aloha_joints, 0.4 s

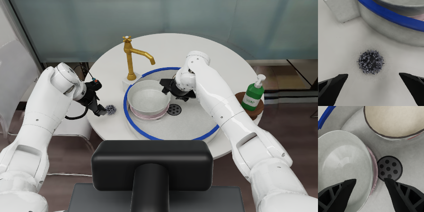R joints -38 -74 48 -68 116 42 -68, 594 -58 120, 40 24 -88, -21 -92 -34, 41. L joints 47 -61 -67 -60 23 34 -70, 588 235 70, 34 -33 -88, -82 -57 -11, 73. Camera -54 -11 818, 65 0 -76, 1 -100 0
[0.819, -1.066, -1.163, -1.044, 0.404, 0.591, -1.220, 1.00, -0.662, -1.288, 0.830, -1.185, 2.032, 0.734, -1.194, 0.56]

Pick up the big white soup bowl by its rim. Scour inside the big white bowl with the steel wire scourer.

[0.786, -1.134, -1.150, -0.908, 0.413, 0.524, -1.151, 1.00, -0.646, -1.329, 0.792, -1.060, 1.943, 0.732, -1.067, 0.55]
